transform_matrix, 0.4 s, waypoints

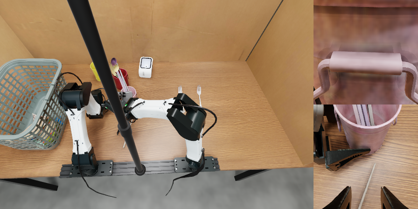R 277 71 113, 62 7 -78, 13 -99 2, 30. L 390 99 35, 32 -93 -14, -94 -33 2, 88. Camera -181 -49 852, 55 -3 -84, -4 -100 1
right matrix: 0.773 0.134 0.621 0.277 0.118 -0.991 0.067 0.071 0.624 0.021 -0.781 0.113; gripper: 0.030
left matrix: 0.065 -0.944 0.325 0.390 -0.130 -0.331 -0.935 0.099 0.989 0.018 -0.144 0.035; gripper: 0.088

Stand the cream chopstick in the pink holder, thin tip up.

right matrix: 0.889 -0.219 0.402 0.241 -0.194 -0.976 -0.102 0.077 0.415 0.013 -0.910 0.073
left matrix: 0.067 -0.943 0.325 0.390 -0.130 -0.331 -0.935 0.099 0.989 0.020 -0.145 0.035; gripper: 0.082
